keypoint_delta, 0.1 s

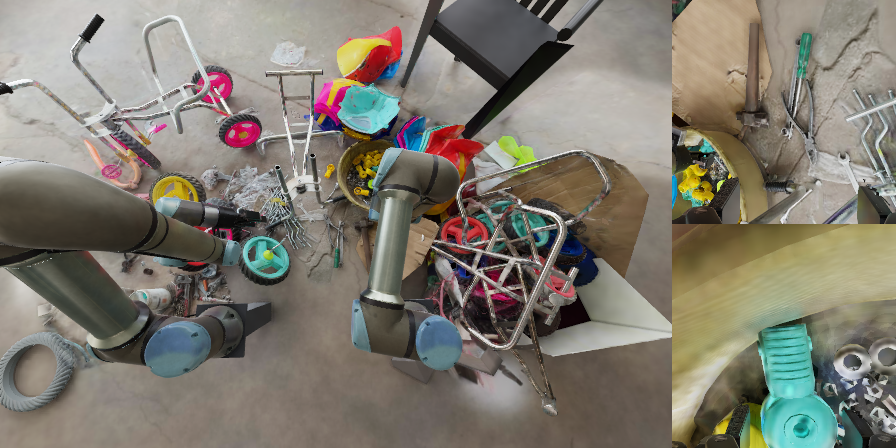R 313 1231 440, 36 92 13, -93 35 9, 56. L -288 888 220, 61 78 9, -78 62 -11, 70. Camera 1290, 1 97 23, 100 -1 0

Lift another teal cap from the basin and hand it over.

R500503499463513504537485497 L500500500503497501496502500
